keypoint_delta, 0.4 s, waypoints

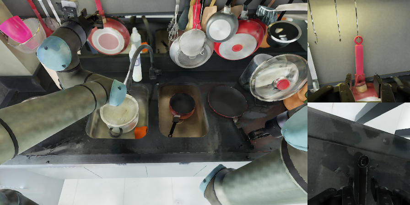R 461 725 280, -27 96 5, -94 -25 -25, 33. L -242 329 630, 6 15 99, 99 9 -7, 43. Camera 922, 0 83 55, 100 0 0

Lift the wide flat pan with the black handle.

R494522501496500500505502502 L500500500496500500505501500
